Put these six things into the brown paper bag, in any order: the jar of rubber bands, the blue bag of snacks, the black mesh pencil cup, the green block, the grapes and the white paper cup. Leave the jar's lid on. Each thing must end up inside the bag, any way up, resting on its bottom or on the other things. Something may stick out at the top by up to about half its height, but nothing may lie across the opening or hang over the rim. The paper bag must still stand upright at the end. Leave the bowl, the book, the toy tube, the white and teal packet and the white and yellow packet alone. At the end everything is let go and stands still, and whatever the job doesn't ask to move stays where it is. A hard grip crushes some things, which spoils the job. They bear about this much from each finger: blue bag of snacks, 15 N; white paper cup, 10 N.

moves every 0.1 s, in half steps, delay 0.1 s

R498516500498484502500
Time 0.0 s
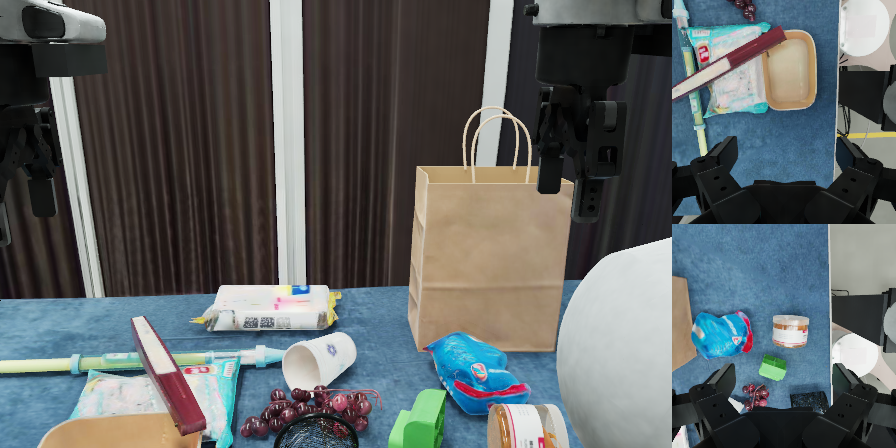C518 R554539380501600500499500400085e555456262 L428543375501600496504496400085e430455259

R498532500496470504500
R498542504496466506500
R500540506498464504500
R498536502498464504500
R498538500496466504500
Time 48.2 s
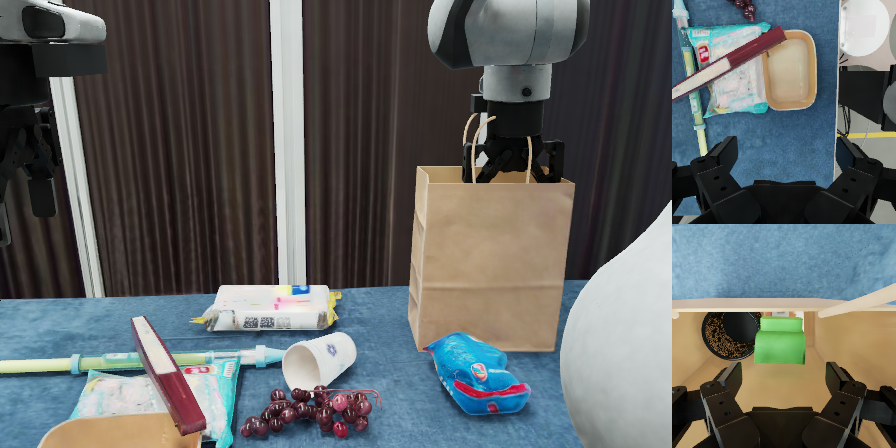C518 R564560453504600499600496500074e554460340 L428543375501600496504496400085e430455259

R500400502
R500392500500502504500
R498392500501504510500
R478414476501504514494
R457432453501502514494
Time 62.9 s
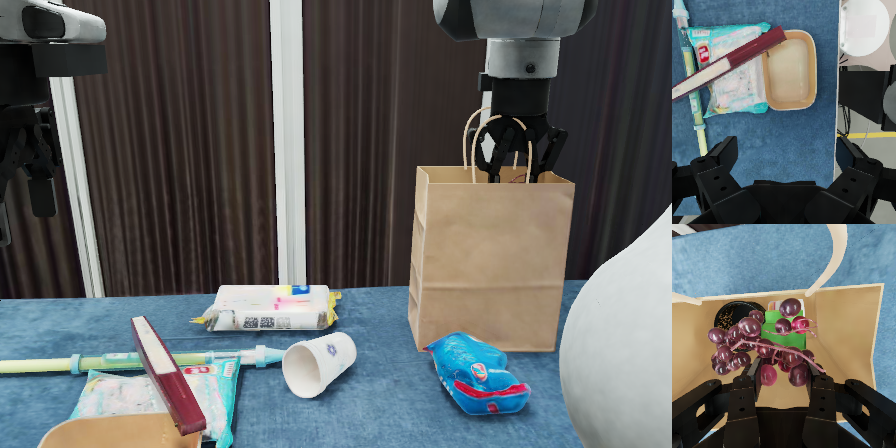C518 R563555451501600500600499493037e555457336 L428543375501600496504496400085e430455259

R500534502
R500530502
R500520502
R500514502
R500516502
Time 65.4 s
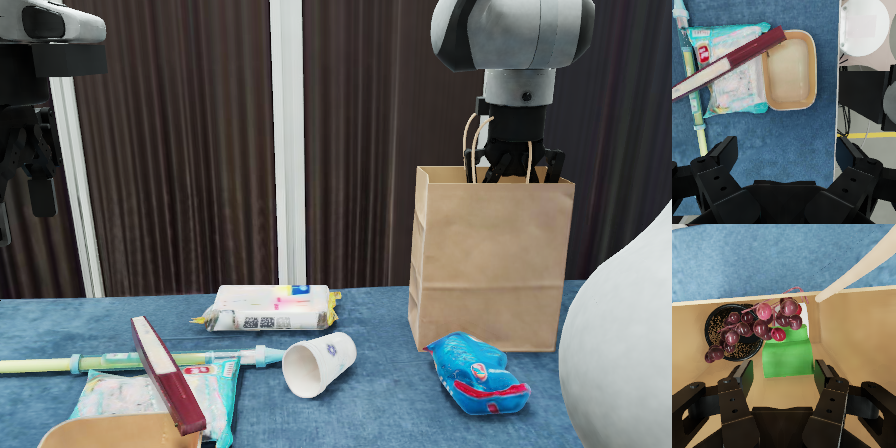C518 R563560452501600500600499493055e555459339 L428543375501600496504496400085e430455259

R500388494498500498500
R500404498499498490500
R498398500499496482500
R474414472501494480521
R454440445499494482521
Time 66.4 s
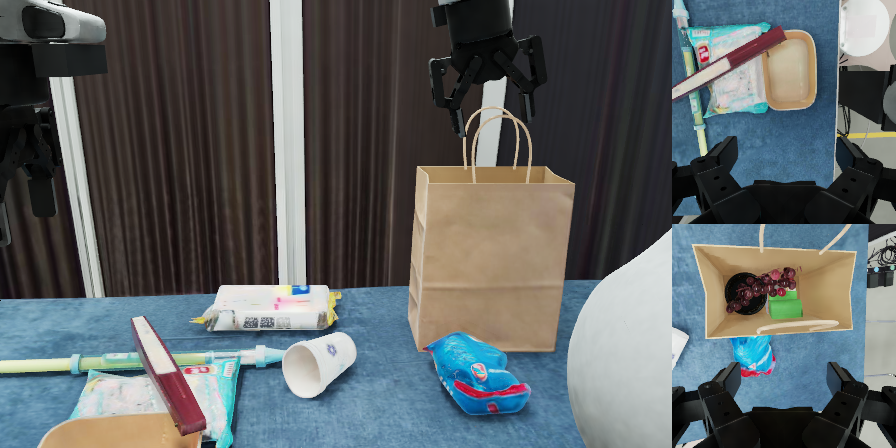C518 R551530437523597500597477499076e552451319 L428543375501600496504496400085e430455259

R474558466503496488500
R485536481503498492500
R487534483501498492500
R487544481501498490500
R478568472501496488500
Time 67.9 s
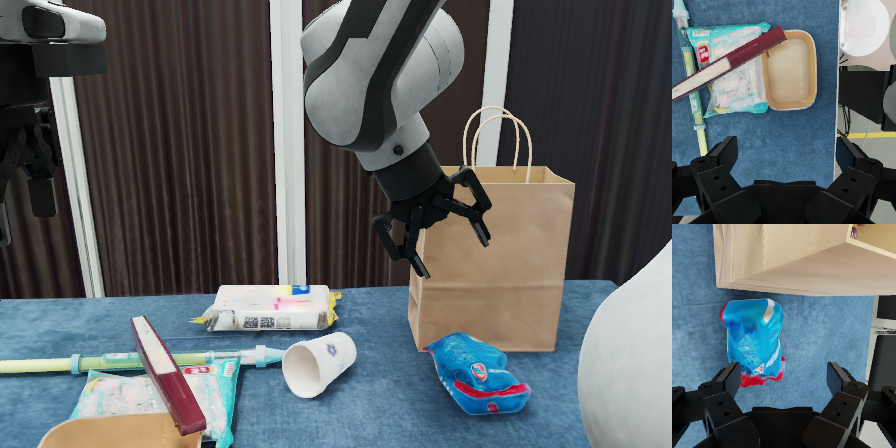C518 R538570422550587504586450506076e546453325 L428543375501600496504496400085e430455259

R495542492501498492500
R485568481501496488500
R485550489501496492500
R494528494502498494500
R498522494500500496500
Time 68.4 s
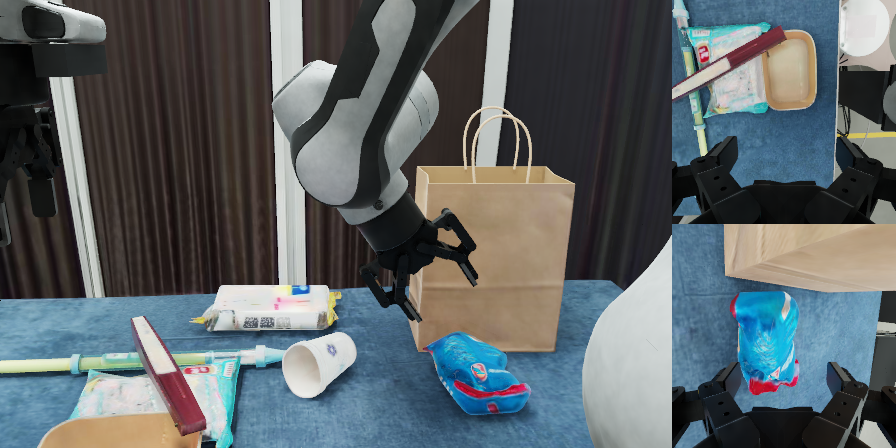C518 R536582419556582505582443508076e542456331 L428543375501600496504496400085e430455259

R495532490500498494500
R490530493
R494520498500498496500
R498514496
R496514496
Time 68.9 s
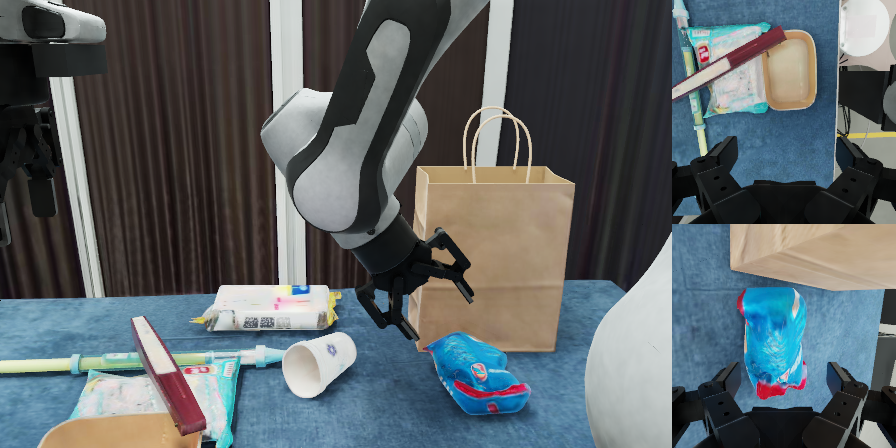C518 R535588418559580506580440509076e540458335 L428543375501600496504496400085e430455259

R494514496500500498500
R496514496
R498516496500498496500
R498508498
hold
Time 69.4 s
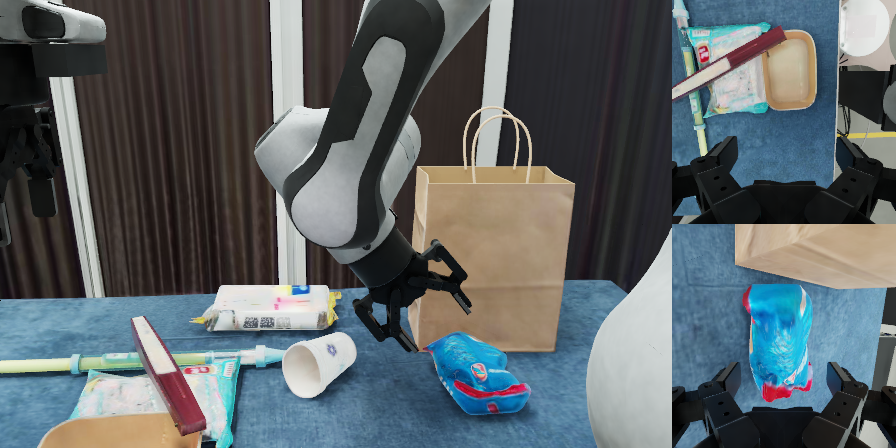C518 R534591417561579507578438509076e539460337 L428543375501600496504496400085e430455259

hold
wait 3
R516520501
R530536506
R526534508
R518528507
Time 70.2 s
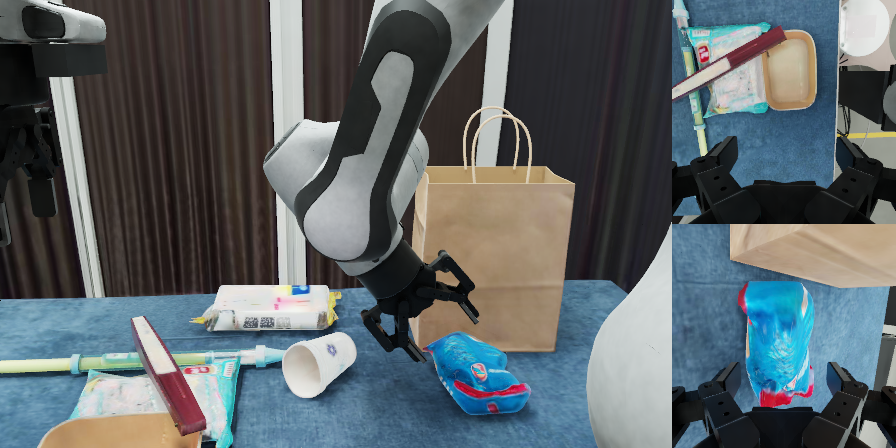C518 R538596417562579506578438509076e539461339 L428543375501600496504496400085e430455259

R514520505502502500500
R520526505
R518524507
R510516507
R506512504
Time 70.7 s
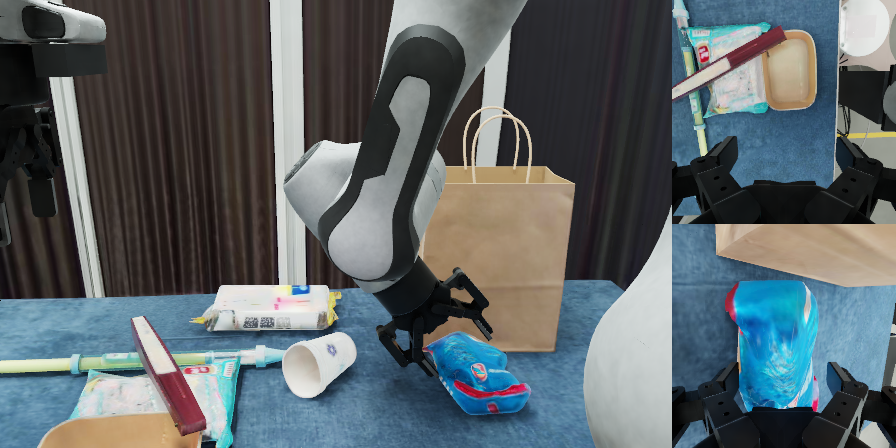C518 R542601418561579506578438508076e539463343 L428543375501600496504496400085e430455259

R508514503
R510514505
R510514505
R510514503
R506512502
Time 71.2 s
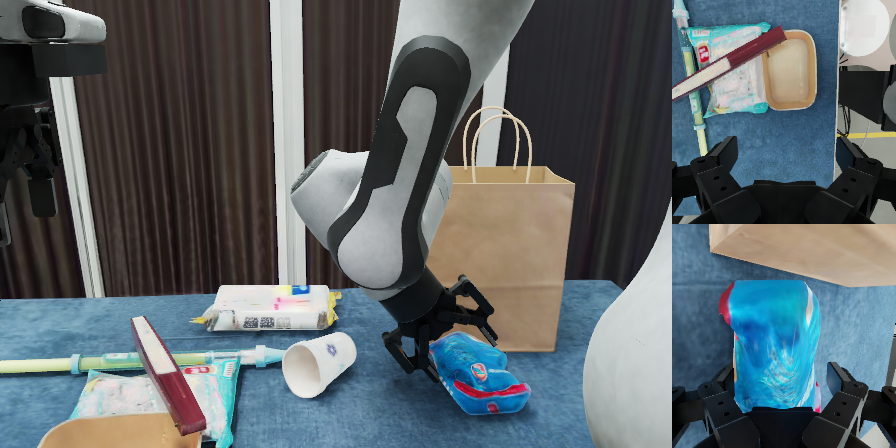C518 R545604418562579506578438508076e539464344 L428543375501600496504496400085e430455259

R502506502
hold
hold
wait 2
R500502500500500500477
R500502500500500500477
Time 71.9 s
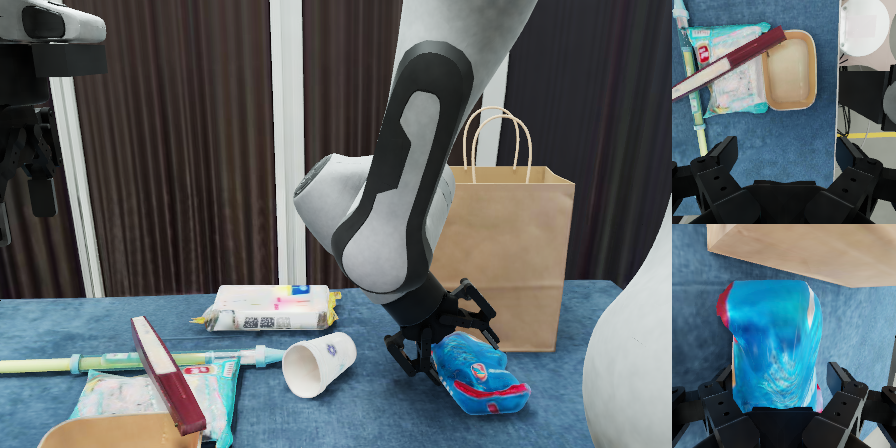C518 R545605418561579506578438508074e539465345 L428543375501600496504496400085e430455259

R500500500500500500481
R500500502500500500490
hold
hold
hold
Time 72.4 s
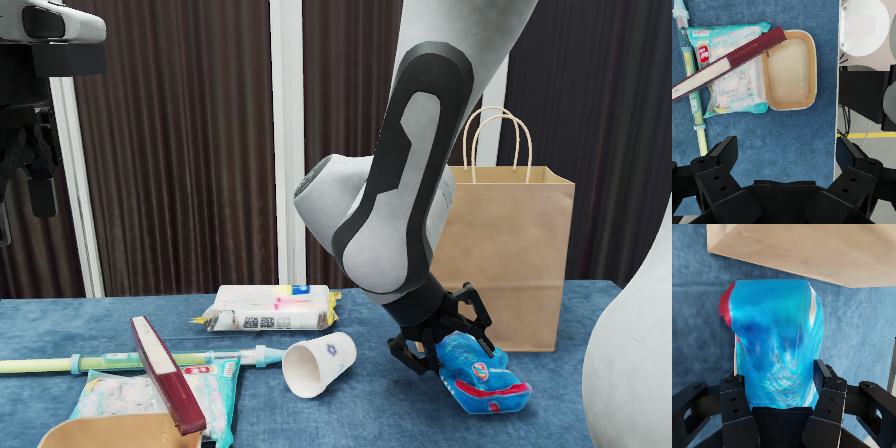C518 R545605419561579506578438508053e540464345 L428543375501600496504496400085e430455259

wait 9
R500484500
R500470500
R500434498
R500410494
R500438494
R498484494
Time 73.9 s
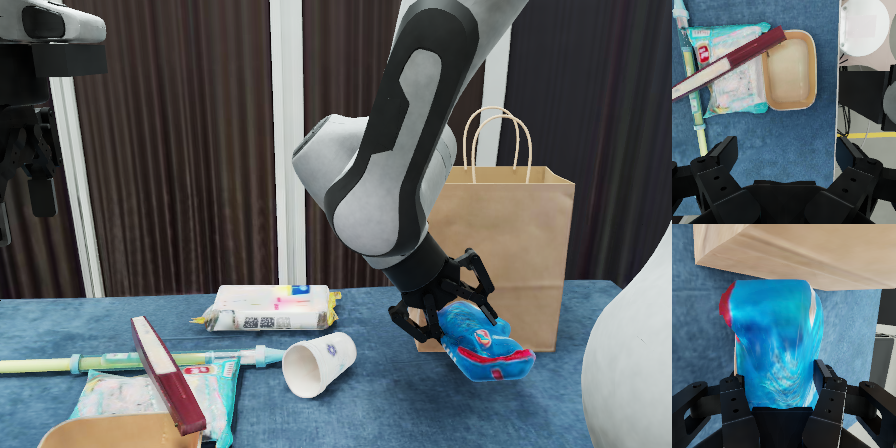C518 R545591419562578507578438508053e542460338 L428543375501600496504496400085e430455259

R500516496
R500506502
R500492504
hold
hold
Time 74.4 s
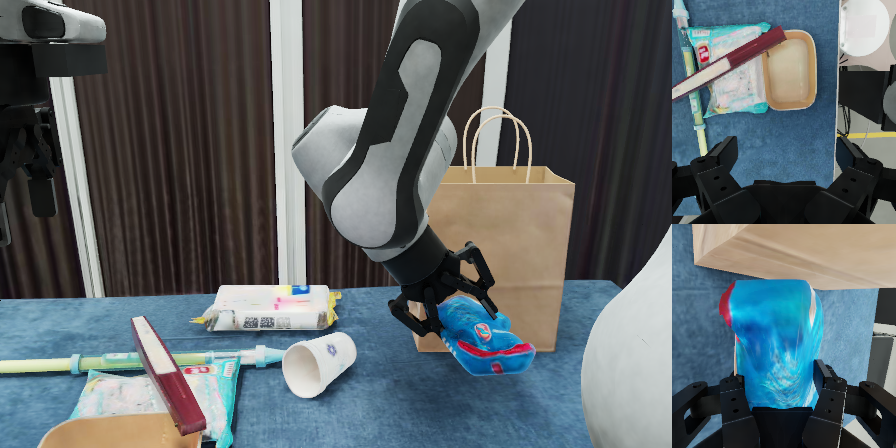C518 R545591419561579506578438508053e542458336 L428543375501600496504496400085e430455259

hold
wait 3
R501470482496494502500
R503440462492488501500
R504408464486480501500
R503400482480472501500
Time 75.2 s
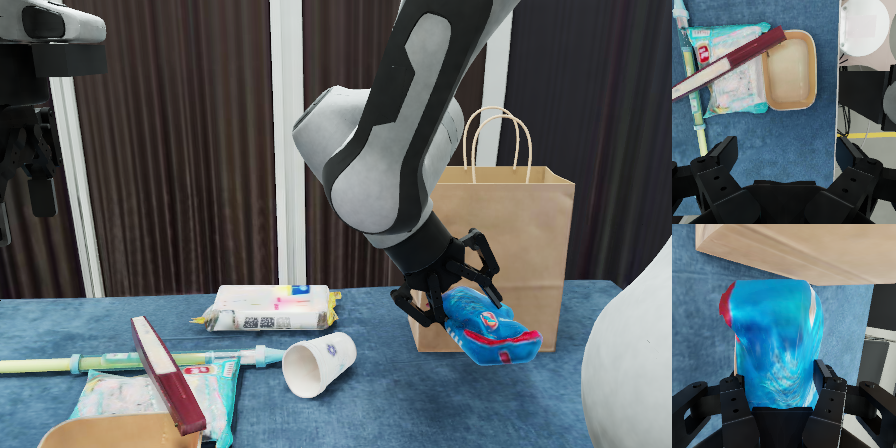C518 R545583414561579507577439516053e544455329 L428543375501600496504496400085e430455259

R500402500476472502500
R502404498476472502500
R498402496476472502500
R500402496476472502500
R500402498476472502500
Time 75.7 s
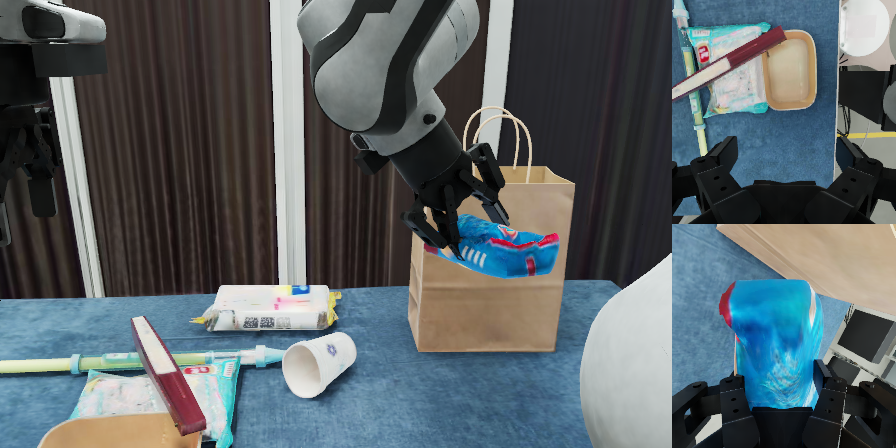C518 R545556414558581507569447549053e549449311 L428543375501600496504496400085e430455259

R498404500478470503500
R500404504478470503500
R501404510476472502500
R504408526476472502500
R504410536476470502500
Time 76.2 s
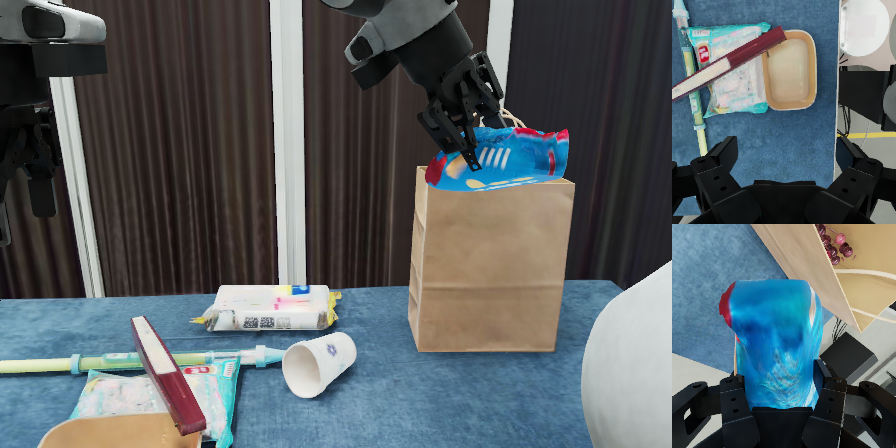C518 R546530416555584506551461576053e552448303 L428543375501600496504496400085e430455259

R507420551476470502500
R508426561476472502500
R511440577476472502500
R512448583476472502500
R511464579478474503500
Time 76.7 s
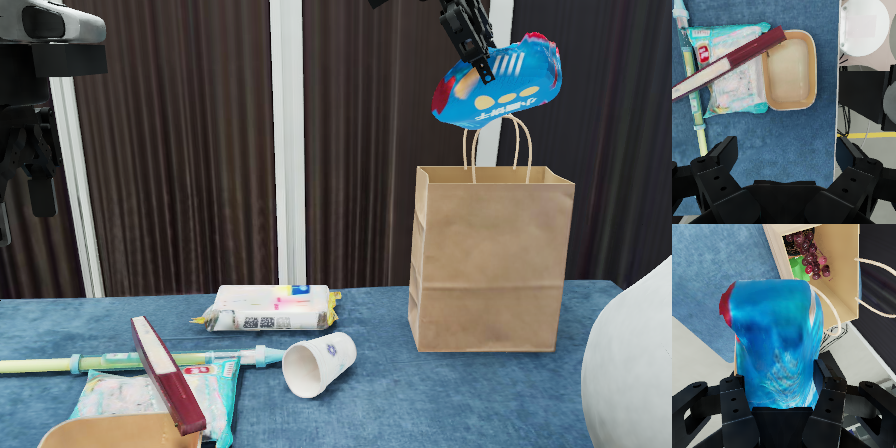C518 R548510431552585504527479594053e550450313 L428543375501600496504496400085e430455259

R509476569482478503500
R506484555486482503500
R504490532492490501500
R504492526492492501500
R502496528492490501500
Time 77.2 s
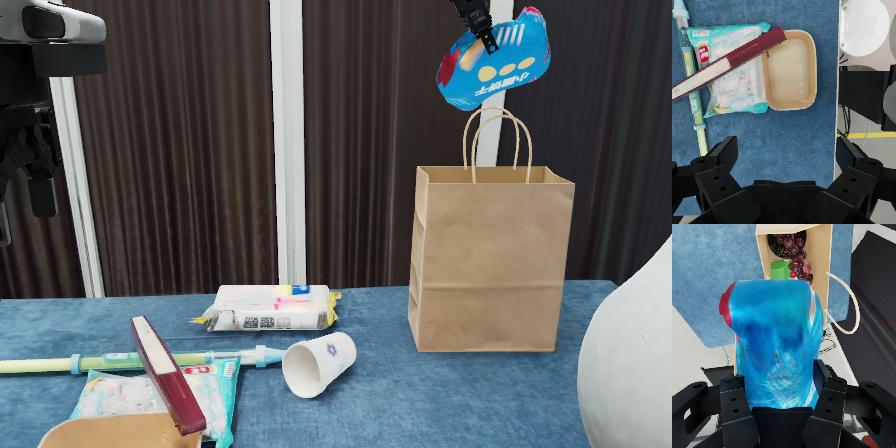C518 R551505446550586502511492599053e546454329 L428543375501600496504496400085e430455259

R504496534492492501500
R504498526492494501500
R501498518494494502500
R501498514496494502500
R503500514496496502500
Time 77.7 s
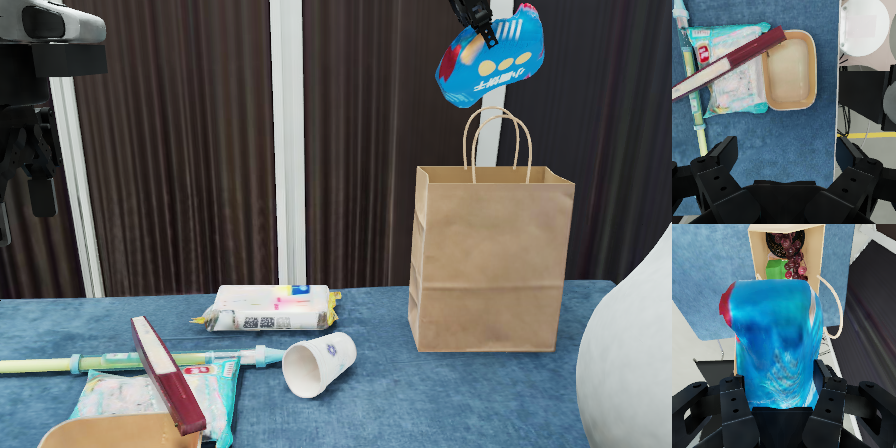C518 R552504452550587500504497600053e545458336 L428543375501600496504496400085e430455259

R503500514496496502500
R501498516496496502500
R501498512496496500500
R500500506
hold
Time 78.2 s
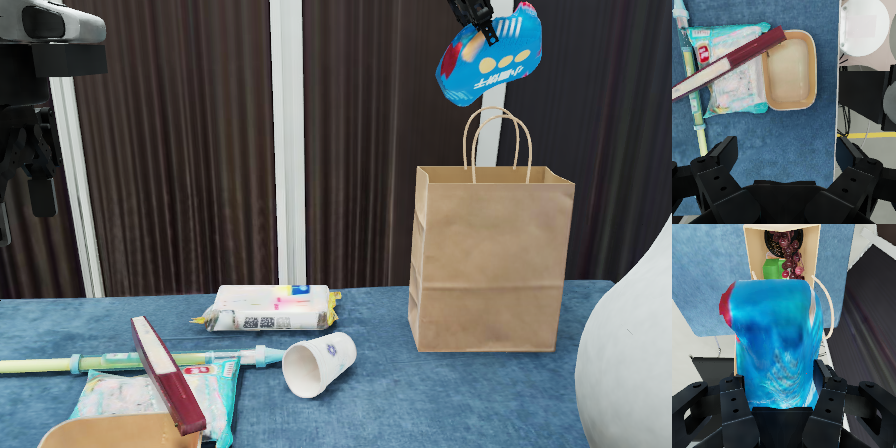C518 R552504455550587500501500600053e545460340 L428543375501600496504496400085e430455259

hold
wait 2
R500530500504506500500
R500560500508514501500
R500580502510516501500
R502550500508510503500
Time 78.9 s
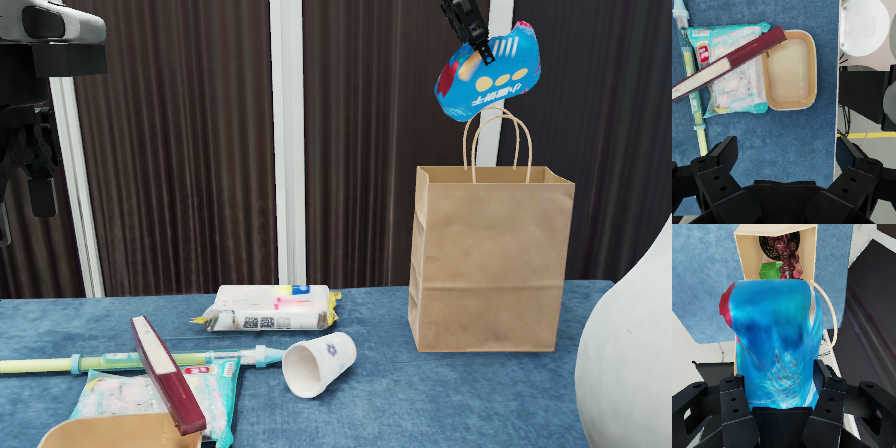C518 R552512456550586499508497600053e545460339 L428543375501600496504496400085e430455259

R500542500
R500554496
R500578500
R500554502
R502544502
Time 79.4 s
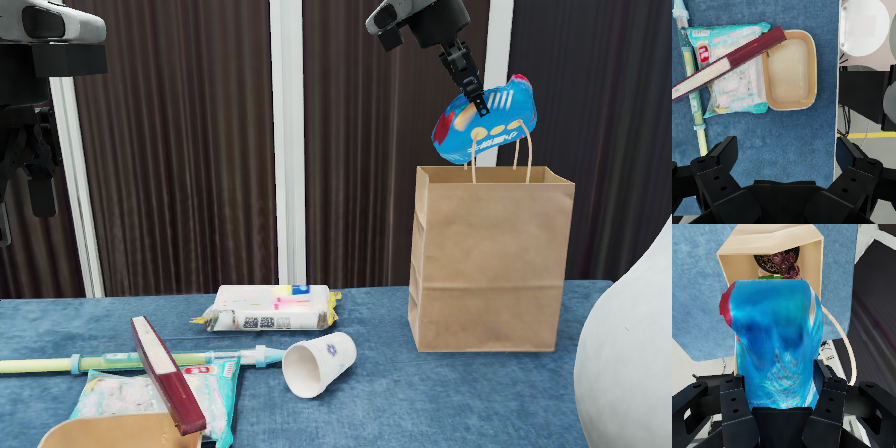C518 R552527455549587499510495599053e545460339 L428543375501600496504496400085e430455259

R500552500
R500574500
R502554504
R502534502
R500528500
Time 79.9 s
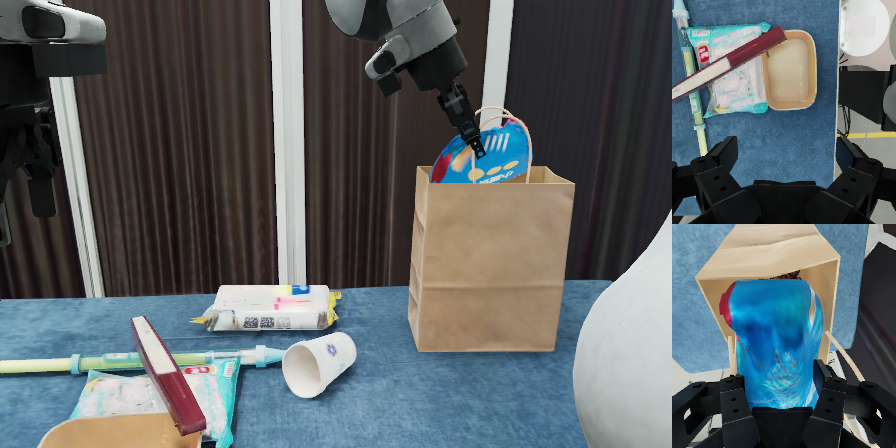C518 R552540456549587500510494599053e545461341 L428543375501600496504496400085e430455259

R500538500
R500534502
R502522502
R502516500
R500516500
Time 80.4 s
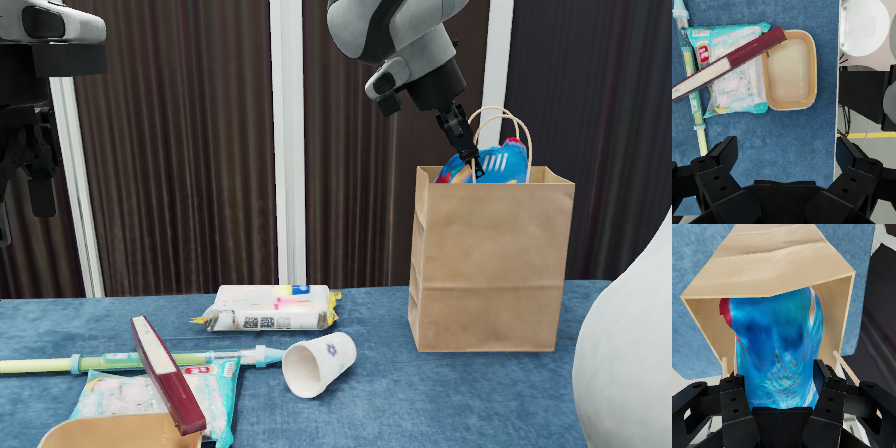C518 R552547455549587500510494599053e545461342 L428543375501600496504496400085e430455259

R500518502
R500516502
R502516502
R502510502
R500506502500500500507
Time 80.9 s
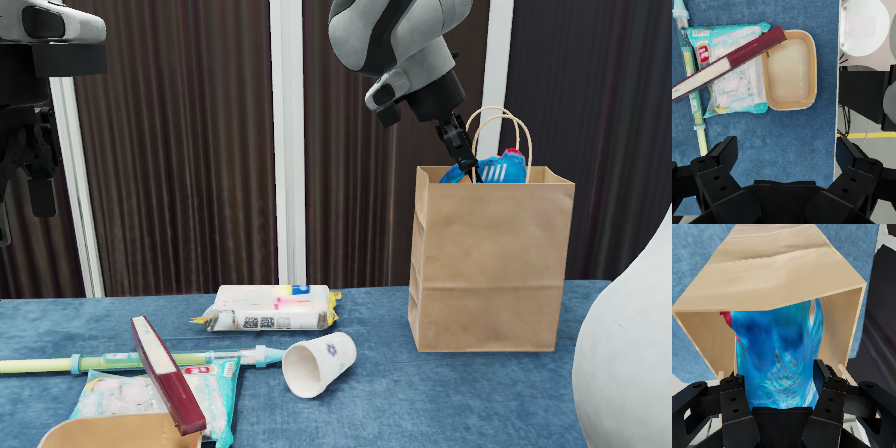C518 R552551455549587500510494599053e545462343 L428543375501600496504496400085e430455259

R500502500500500500507
hold
hold
hold
hold
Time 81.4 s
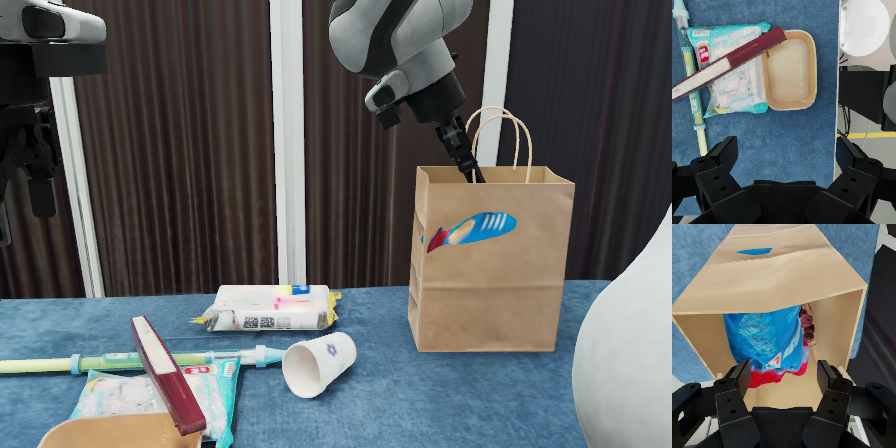C518 R552551455549587500510494599060e545462343 L428543375501600496504496400085e430455259

R500460500
R502420500
R512410499499496516500
R520438497498494532500
R534458500497492538500
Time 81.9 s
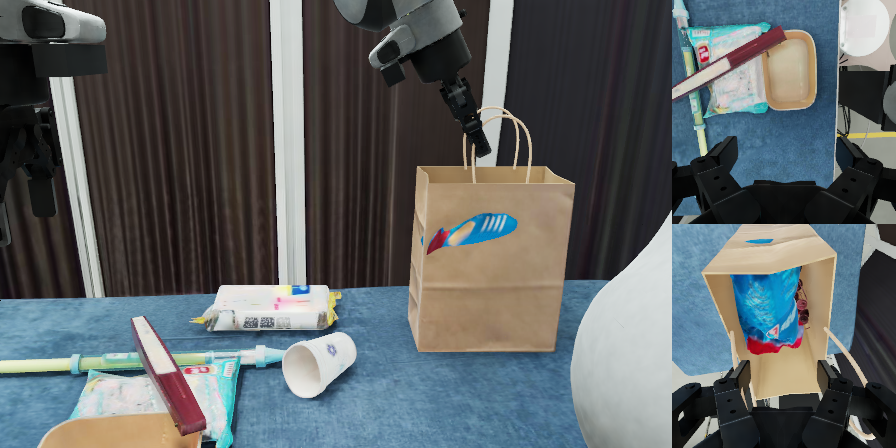C518 R553537455543590500509495599060e547459339 L428543375501600496504496400085e430455259

R528456500498490536500
R514448499498492534500
R518446497496492534500
R522448499496492534500
R524448502498492536500
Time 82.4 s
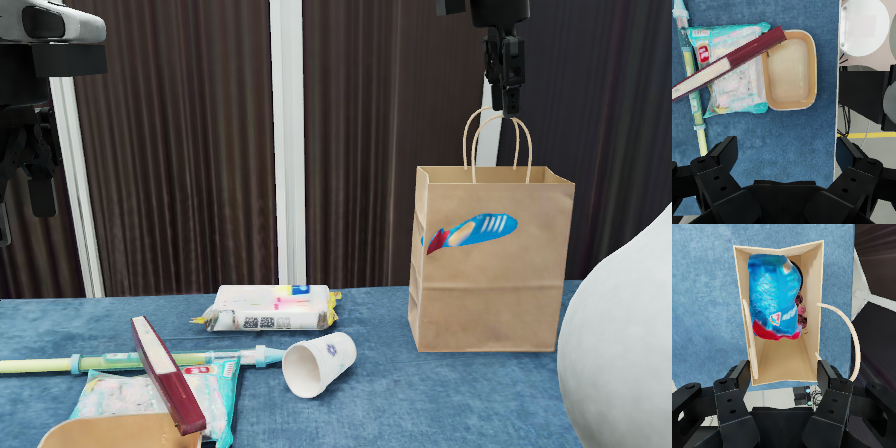C518 R561524455512599500503499600060e554457335 L428543375501600496504496400085e430455259

R512472503499494520500
R502494502500498506500
R488508501
R494502502
R504496500
